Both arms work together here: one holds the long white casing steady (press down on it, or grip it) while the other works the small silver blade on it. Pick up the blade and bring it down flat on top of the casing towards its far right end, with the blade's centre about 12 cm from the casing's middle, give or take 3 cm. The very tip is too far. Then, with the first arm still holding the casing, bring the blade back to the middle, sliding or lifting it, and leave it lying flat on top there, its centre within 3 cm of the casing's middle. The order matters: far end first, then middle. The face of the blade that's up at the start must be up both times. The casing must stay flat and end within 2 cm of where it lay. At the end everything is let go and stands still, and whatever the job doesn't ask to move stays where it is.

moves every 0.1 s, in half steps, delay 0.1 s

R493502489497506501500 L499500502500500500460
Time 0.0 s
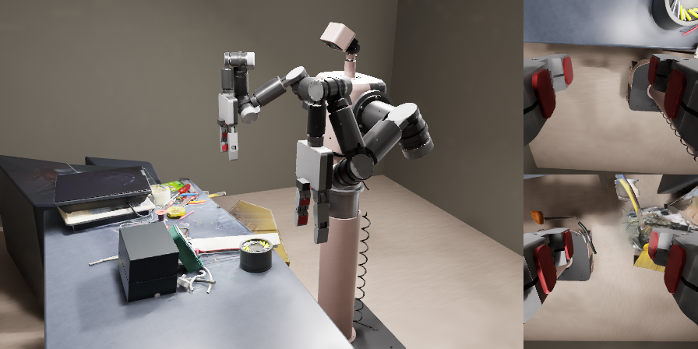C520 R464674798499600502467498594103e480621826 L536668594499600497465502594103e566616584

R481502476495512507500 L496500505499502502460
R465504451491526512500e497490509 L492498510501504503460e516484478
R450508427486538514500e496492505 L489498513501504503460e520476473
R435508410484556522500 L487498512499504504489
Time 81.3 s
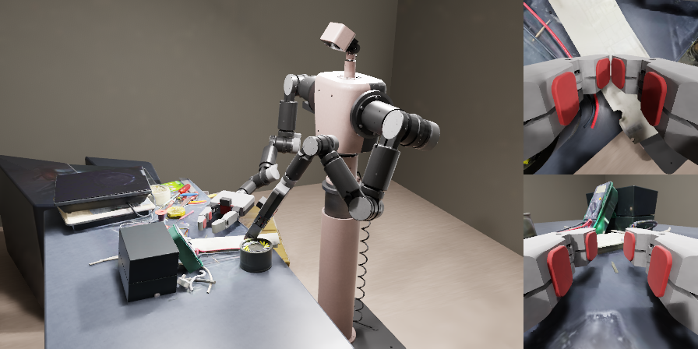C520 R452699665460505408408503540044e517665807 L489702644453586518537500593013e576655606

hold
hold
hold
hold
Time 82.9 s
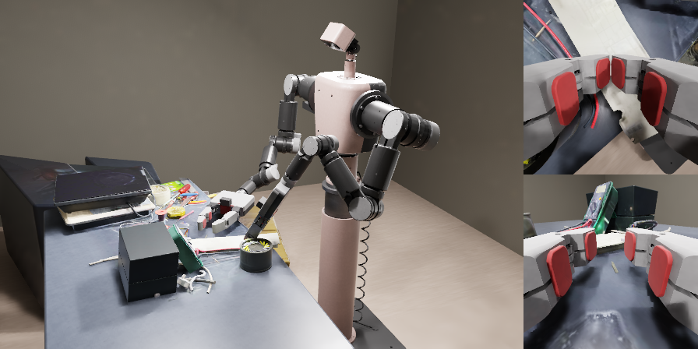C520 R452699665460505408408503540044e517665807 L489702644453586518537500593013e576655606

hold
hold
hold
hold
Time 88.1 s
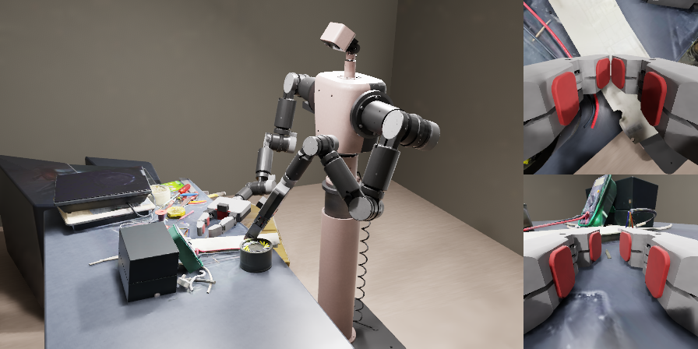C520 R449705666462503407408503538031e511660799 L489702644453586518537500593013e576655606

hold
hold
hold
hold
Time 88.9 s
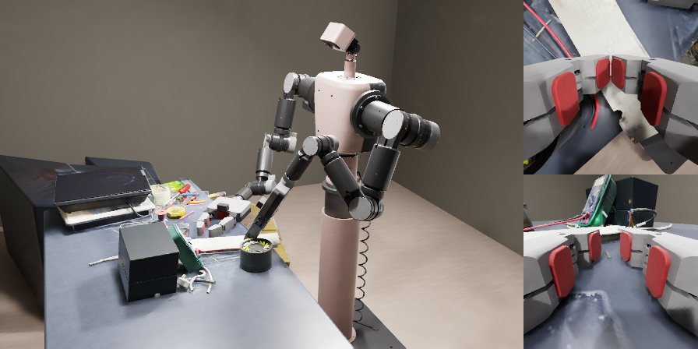C520 R449705666462503407408503538029e511660799 L489702644453586518537500593013e576655606

hold
hold
hold
hold
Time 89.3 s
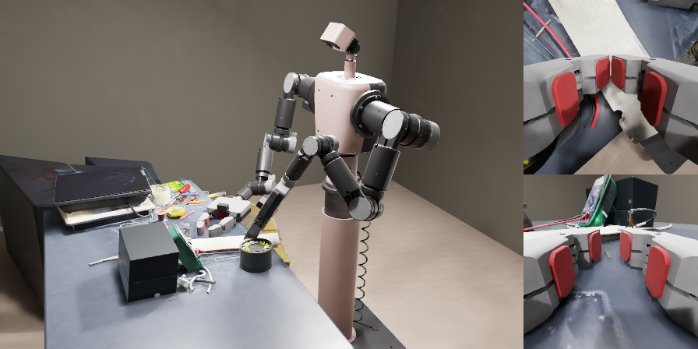C520 R449705666462503407408503538024e511660799 L489702644453586518537500593013e576655606

hold
hold
hold
hold
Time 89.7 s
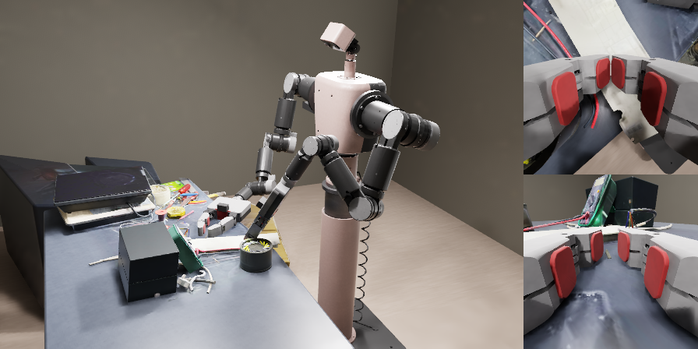C520 R449705666462503407408503538028e511660799 L489702644453586518537500593013e576655606

hold
R501494498
R501488496503498499500
R501492496
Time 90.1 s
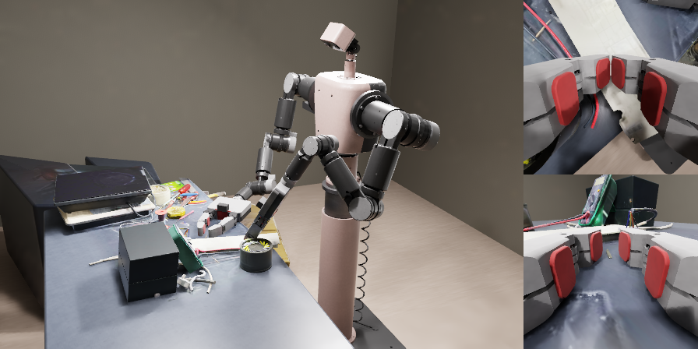C520 R450705665463504407407503537029e511660800 L489702644453586518537500593013e576655606

R501500496503498499500
R501506498
R500508500e505500491
R501506498e504500489
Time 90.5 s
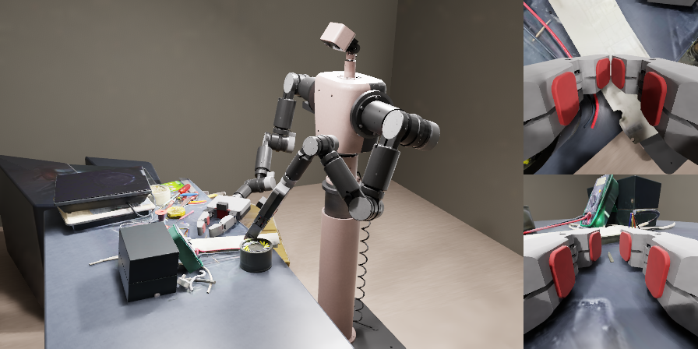C520 R450704665464505407407504537031e510660802 L489702644453586518537500593013e576655606

R501508498
R500506500
R500506500
hold
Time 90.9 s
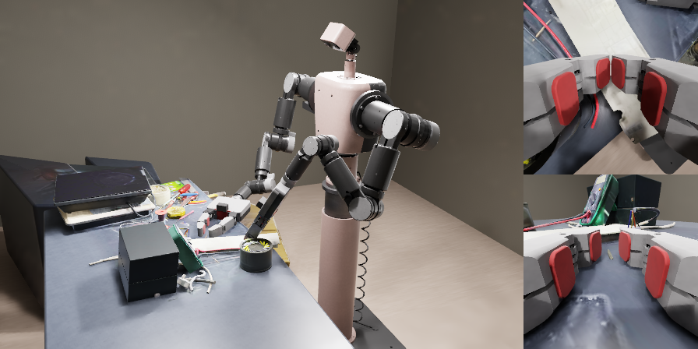C520 R450705665464504407407503537029e509659799 L489702644453586518537500593013e576655606

hold
hold
hold
hold
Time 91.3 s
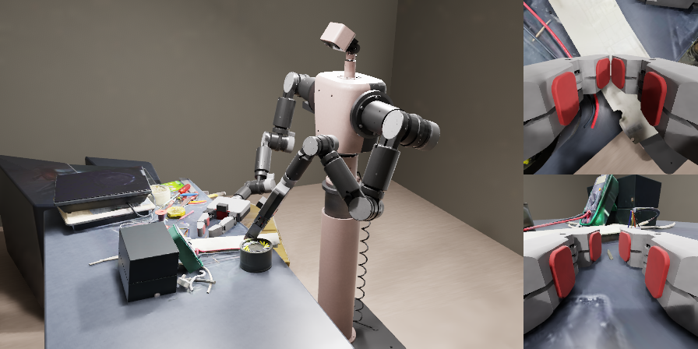C520 R450705665464504407407503537029e509659799 L489702644453586518537500593013e576655606

R502500501501500503500
hold
R500502500499500502491
R500502500499500502491e516510502
R500502500502500501492e516512510
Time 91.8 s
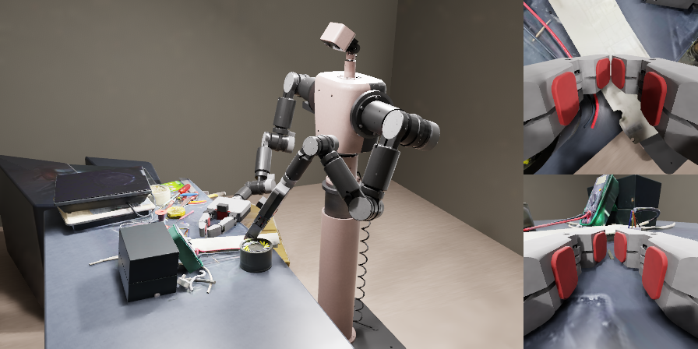C520 R450705665463504407407503537019e509659798 L489702644453586518537500593013e576655606

R499500502502500501494e515512512
hold
R499502502
hold
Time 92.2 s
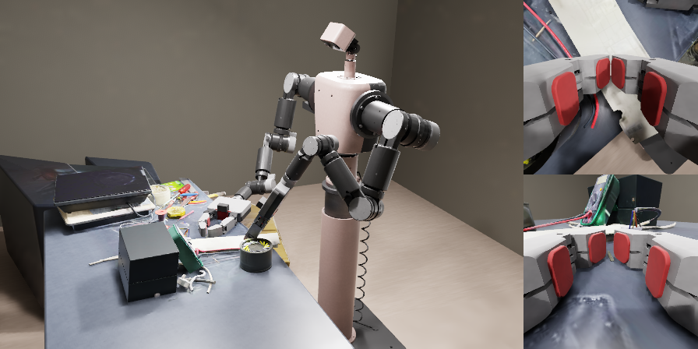C520 R450705665463504407407503537013e510660799 L489702644453586518537500593013e576655606

hold
hold
hold
R500498500
R500496500
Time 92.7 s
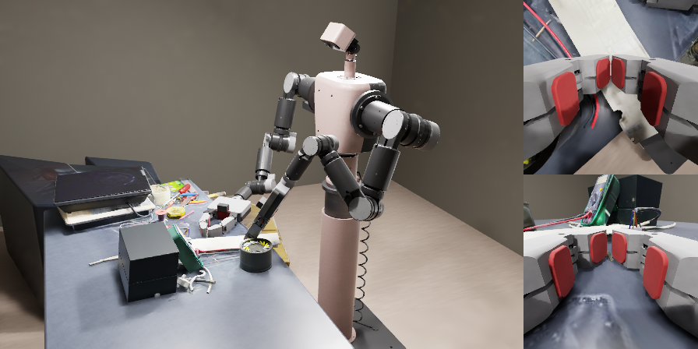C520 R450705665464504407407503537012e510660799 L489702644453586518537500593013e576655606

R498496499
R497494501
R499492502
R499492502e515510512
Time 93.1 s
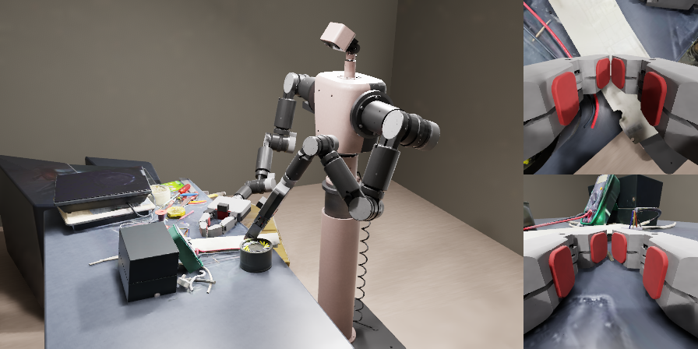C520 R450705665464505407407502536012e511661801 L489702644453586518537500593013e576655606

R498490499e514510507
R496490501
R497492501
R497492503
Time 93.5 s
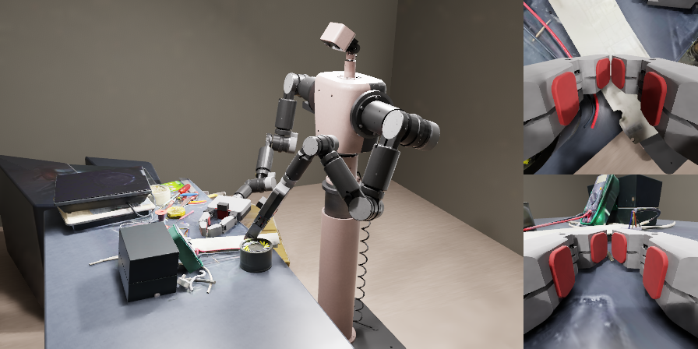C520 R450705665464505407407503537012e512662802 L489702644453586518537500593013e576655606

R497496503
R495498502
R495498502
R497498503
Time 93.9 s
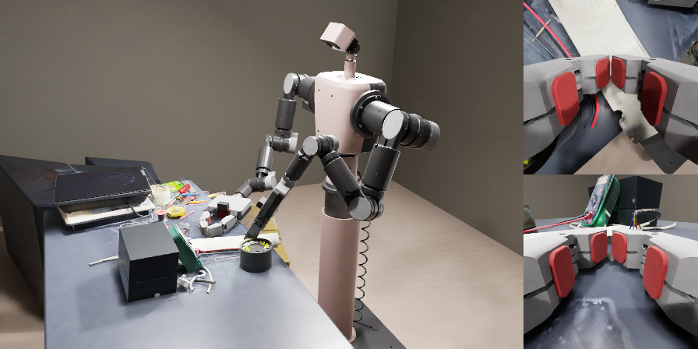C520 R451704665464505407407503537012e512662803 L489702644453586518537500593013e576655606

R497498501
hold
hold
hold
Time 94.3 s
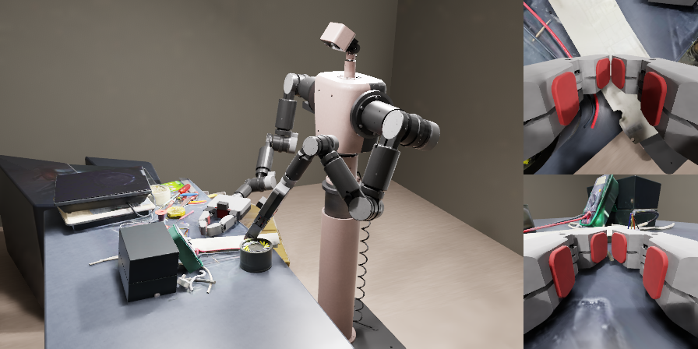C520 R450704665463505407407502537012e512662803 L489702644453586518537500593013e576655606

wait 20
R500500500
R500498500
R499496502
R500494500
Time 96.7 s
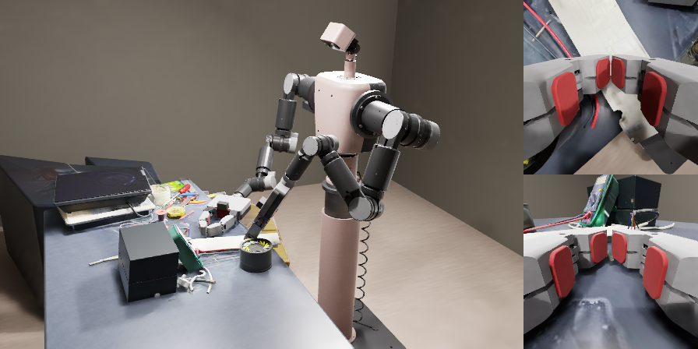C520 R450704665463505407407502537012e513662804 L489702644453586518537500593013e576655606

R500490500
R500488500
R498486499
R499484497
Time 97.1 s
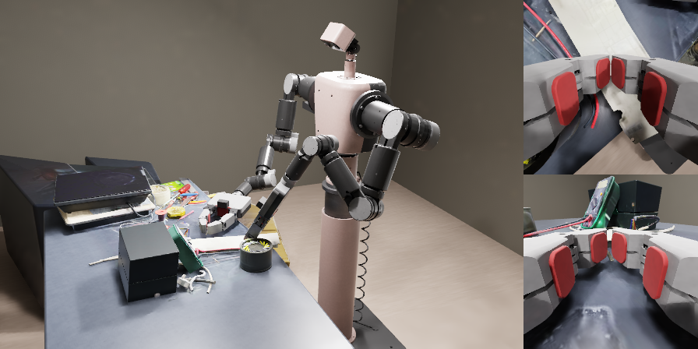C520 R450701665464505407407502537012e513663805 L489702644453586518537500593013e576655606

R502484494
R503486492500502500500
R502488488
R503490486498502499500e502498490
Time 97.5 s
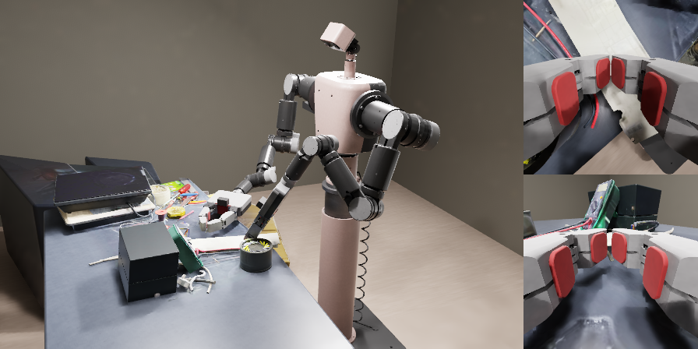C520 R450699664463506407407501537012e515664806 L489702644453586518537500593013e576655606

R502494484498504499500
R505498481
R506498479501504498500
R504498478
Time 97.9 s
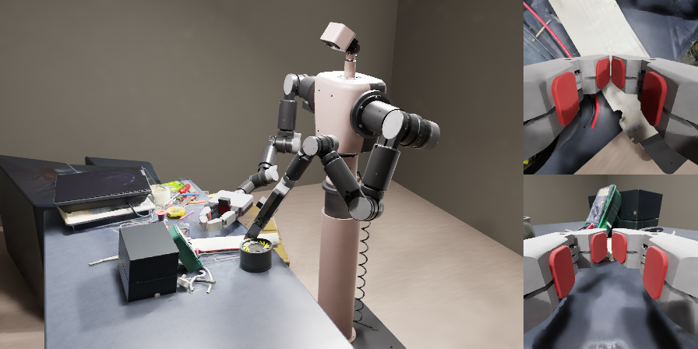C520 R451698660461505408408502539012e517664802 L489702644453586518537500593013e576655606

R504496476498504499500e510496474
R504494476
R506500477501504498500
R504498476
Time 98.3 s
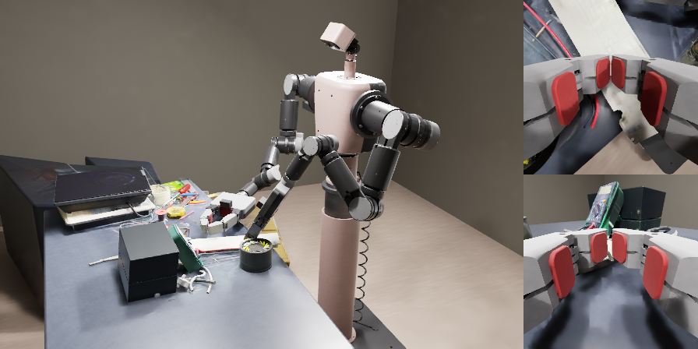C520 R452698655458505409409502542012e519664797 L489702644453586518537500593013e576655606

R506498479499504497500
R505498481
R504498482
R502500484500502500500
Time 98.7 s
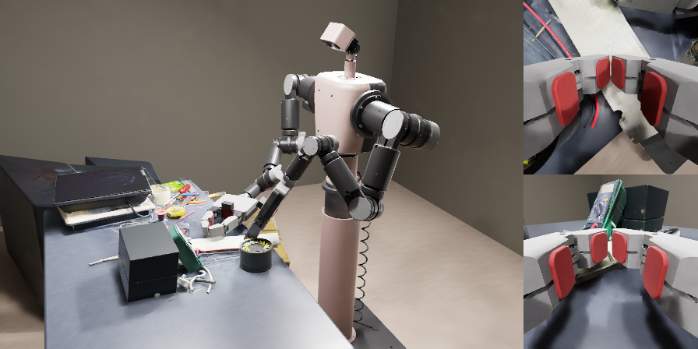C520 R453698651456506410410503544012e522662791 L489702644453586518537500593013e576655606

R503500486
R504500489
R500502494500502500500
R499500496
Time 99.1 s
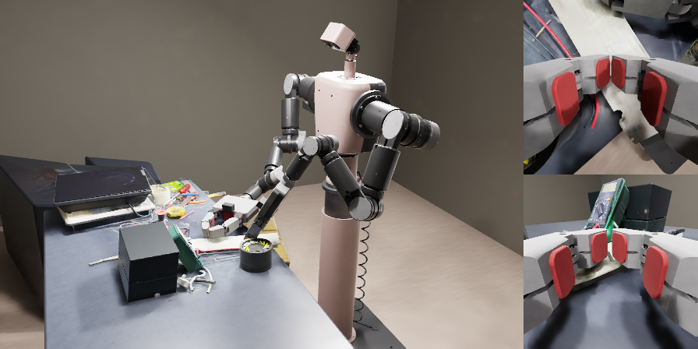C520 R454698648455506411411503545012e522660788 L489702644453586518537500593013e576655606

hold
R501500498
hold
hold
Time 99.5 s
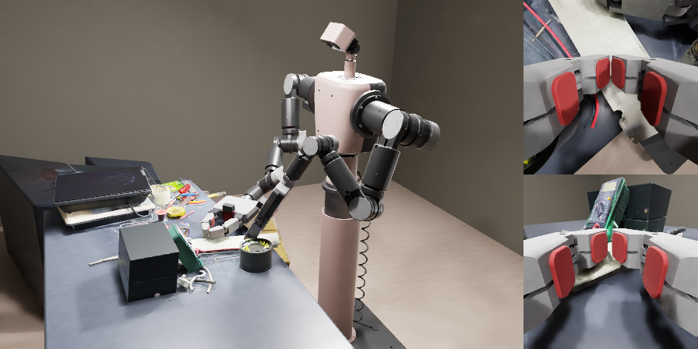C520 R453698648455506411411502546012e522660787 L489702644453586518537500593013e576655606

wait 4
R498500499
R496498499
R494500498
R493500495503500499500
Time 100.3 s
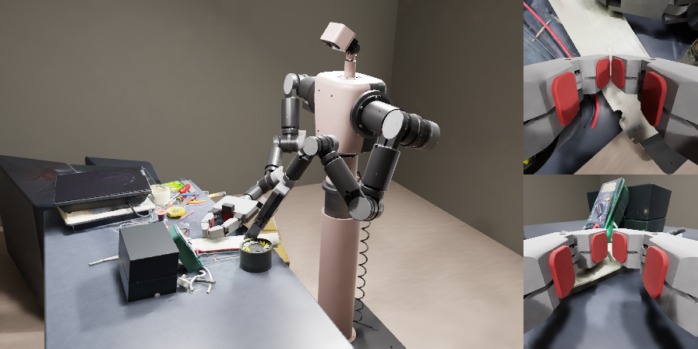C520 R453698648455506411411503546012e521660786 L489702644453586518537500593013e576655606

R491500495
R491500497
R488500493503502499500
R486500493
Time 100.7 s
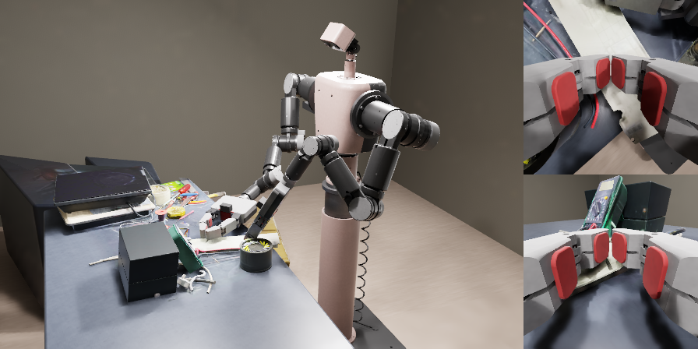C520 R451699647454508411411502546012e520658785 L489702644453586518537500593013e576655606

R486496493503500499500
R488498493
R485498495503502499500
R486500493
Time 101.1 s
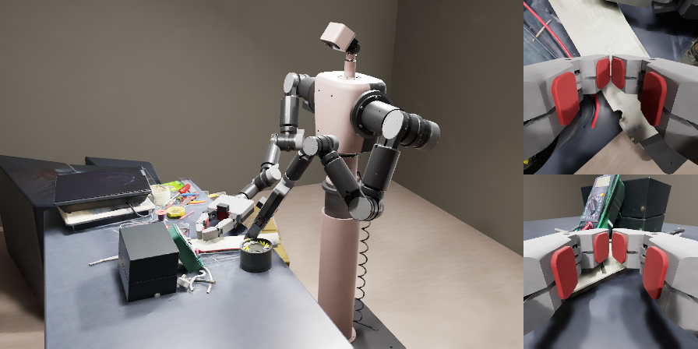C520 R448698645454510412411502546012e518656783 L489702644453586518537500593013e576655606

R487500495501500496500e477484492
R489498494e480486497
R489500494
R491500497502500501500
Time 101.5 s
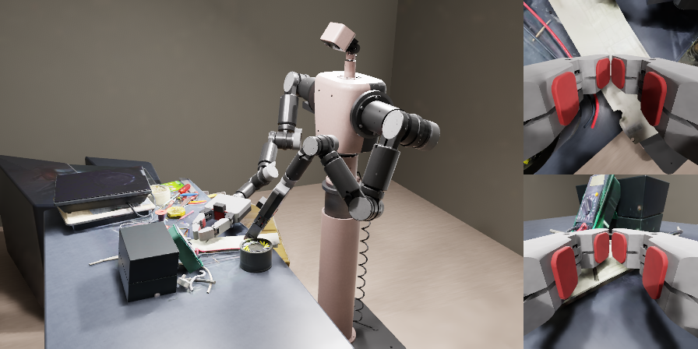C520 R445698644454512412412504547012e516653781 L489702644453586518537500593013e576655606

R495500496e498498499
R494500498
R498504499e496496499
R498504499e497498501
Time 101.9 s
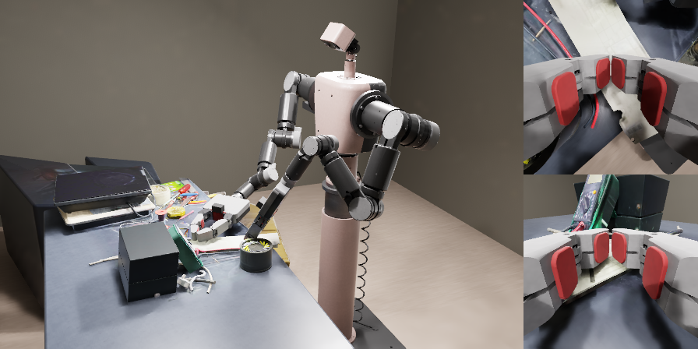C520 R444699644454512412412503547012e515650778 L489702644453586518537500593013e576655606

R500504500e497500501
R500504500e497500501
R500504500e497498501
R501504498e498498499
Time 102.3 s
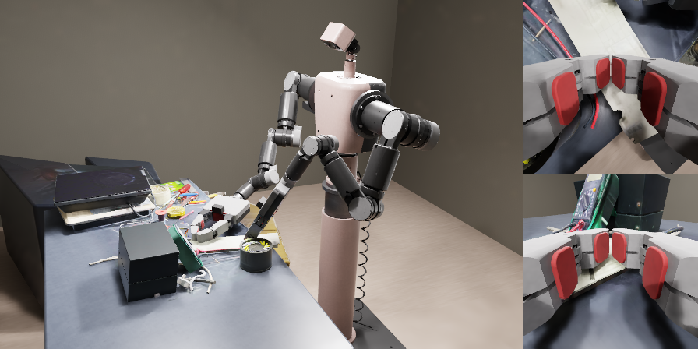C520 R444699644454512412412503547012e515648776 L489702644453586518537500593013e576655606

R498504499e498498499
R498504499e498498499
hold
hold
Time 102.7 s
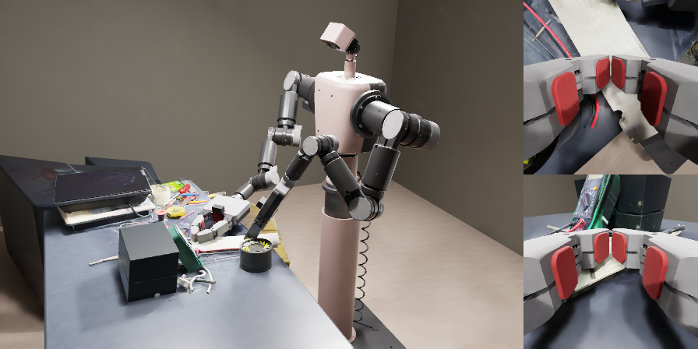C520 R445700644454513412412502547012e515647775 L489702644453586518537500593013e576655606

hold
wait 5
R500492500500500500505
R500484500500500500505
R507484505500500500511
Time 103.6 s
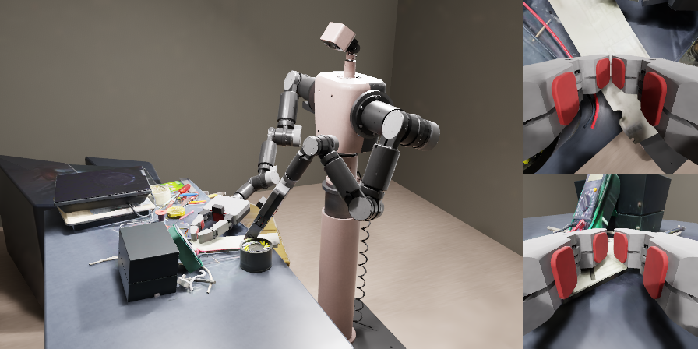C520 R445698643455512412411502546014e515650777 L489702644453586518537500593013e576655606

R510484512498500499513e521548548
R520488520494498500505
R532494522492494504500
R529504519494494504500
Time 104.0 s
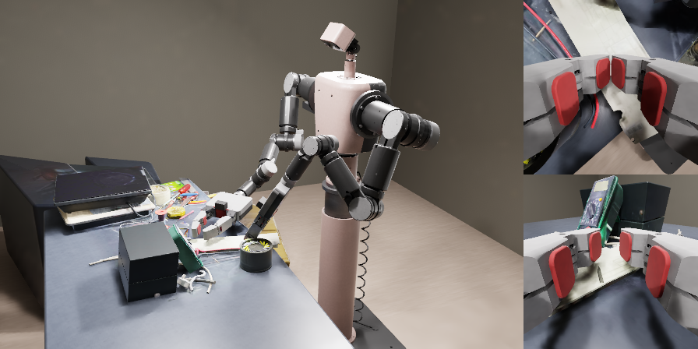C520 R448696646455510411411503545027e518657785 L489702644453586518537500593013e576655606

R527508514497496503500
R516510508
R507504505
hold
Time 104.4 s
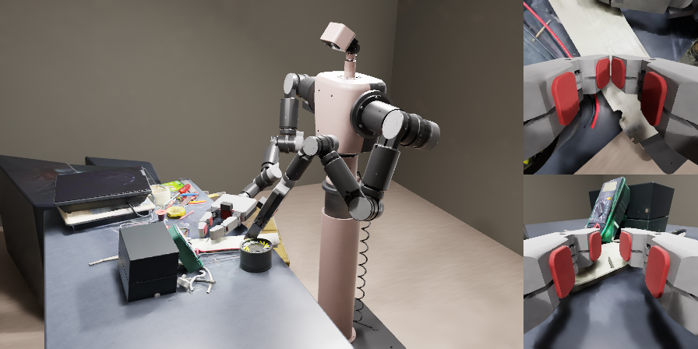C520 R453697648457507410410503543028e518660790 L489702644453586518537500593013e576655606

hold
hold
hold
hold
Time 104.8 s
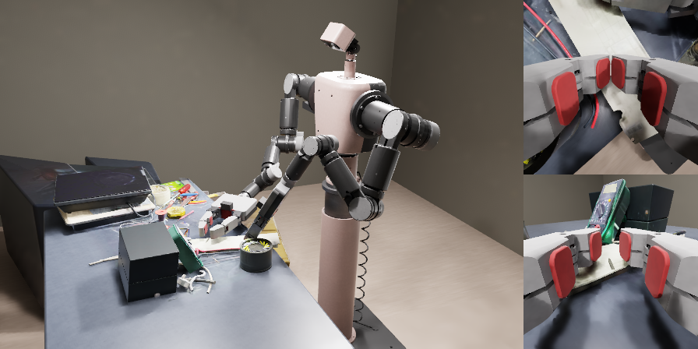C520 R453697648457507410410503543027e519660790 L489702644453586518537500593013e576655606

hold
hold
hold
hold
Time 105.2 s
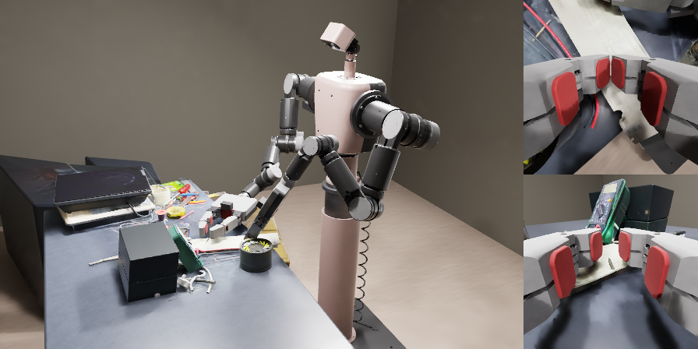C520 R453697648457507410410503543024e519660790 L489702644453586518537500593013e576655606

R500500500497500501506
hold
hold
hold
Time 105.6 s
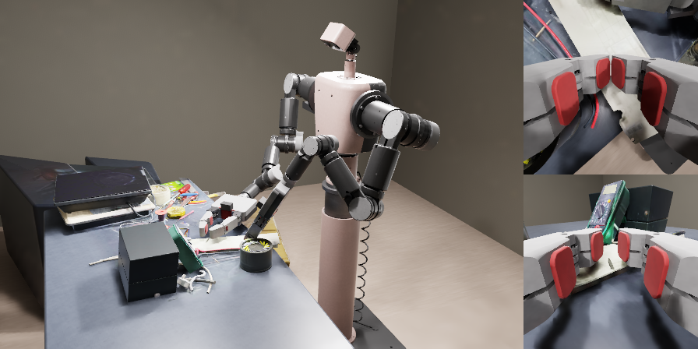C520 R453697648458506410410502543030e518660789 L489702644453586518537500593013e576655606

hold
hold
hold
hold
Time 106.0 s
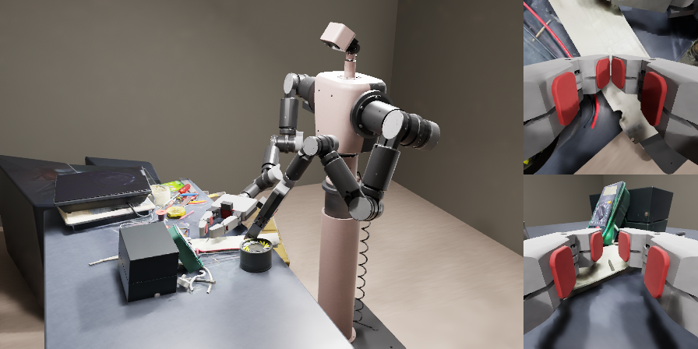C520 R453696648457506410410503543029e518660789 L489702644453586518537500593013e576655606

hold
hold
hold
hold
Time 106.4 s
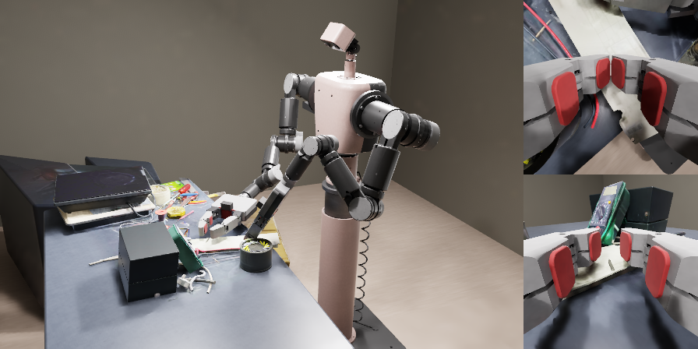C520 R453696648457505410410503543031e518660789 L489702644453586518537500593013e576655606

hold
hold
hold
hold
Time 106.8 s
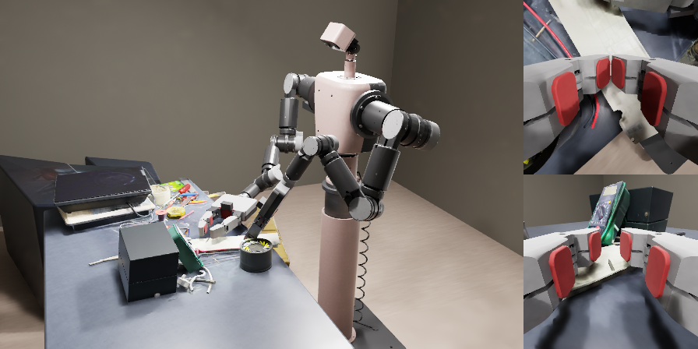C520 R453696648457505410410503543029e518660789 L489702644453586518537500593013e576655606

hold
R500500500500500500505
hold
hold
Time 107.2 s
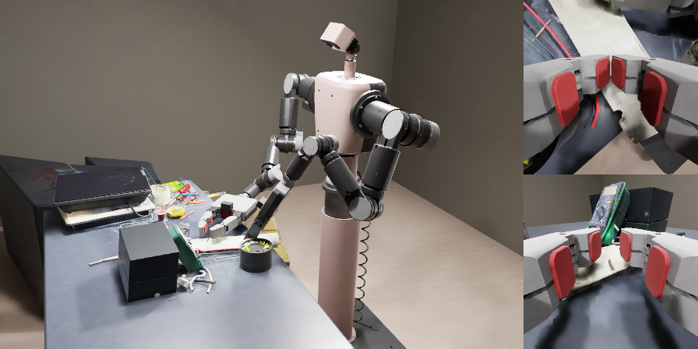C520 R453696648457505410410503543025e518660789 L489702644453586518537500593013e576655606

hold
hold
hold
hold
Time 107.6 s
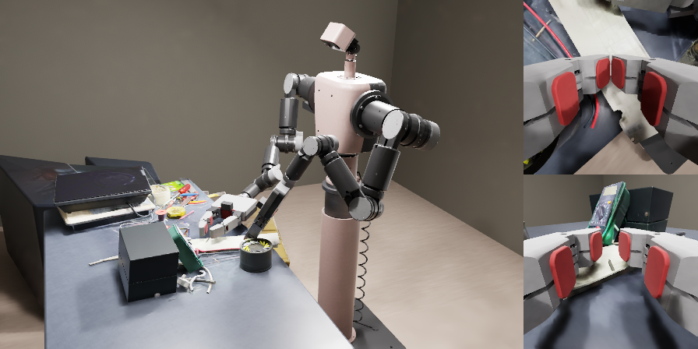C520 R453696648457505410410503543026e518660789 L489702644453586518537500593013e576655606

hold
hold
hold
hold
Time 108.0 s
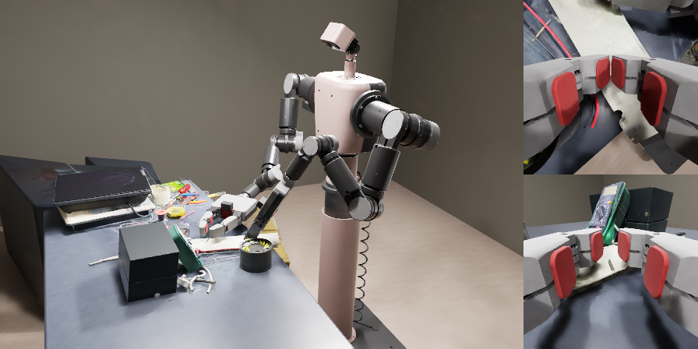C520 R453696648457505410410503543028e518660789 L489702644453586518537500593013e576655606

hold
hold
hold
R500500500500500500505
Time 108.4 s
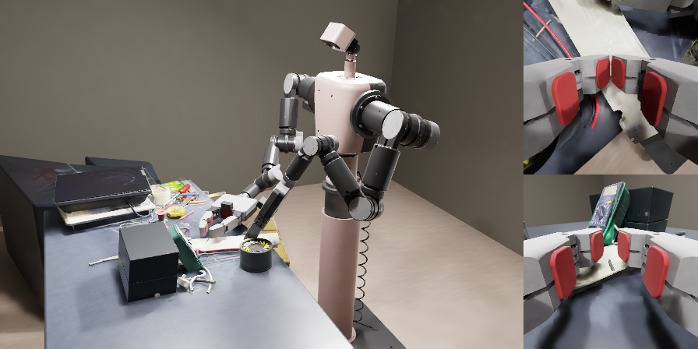C520 R453696648457505410410503543028e518660789 L489702644453586518537500593013e576655606

hold
hold
R500500500500500500505
hold
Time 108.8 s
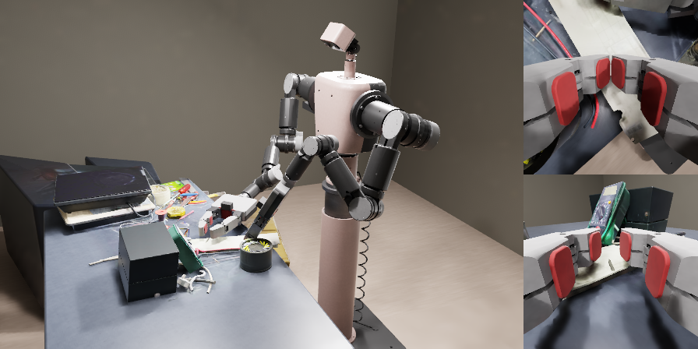C520 R453696648457505410410503543030e518660789 L489702644453586518537500593013e576655606

hold
hold
hold
hold
